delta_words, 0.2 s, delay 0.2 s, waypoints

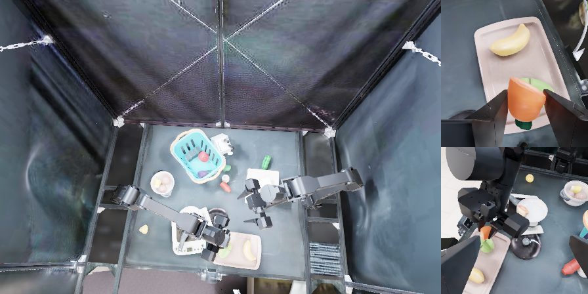R 65 1047 175, -76 62 -20, -25 0 97, 86. L -12 1231 65, 51 83 -22, -38 -2 -93, 30. Camera 1351, -2 92 38, 100 2 0

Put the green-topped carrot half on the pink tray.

R right 0 tipaway 0 L right 16 down 8 near 9 cw 1 close 6
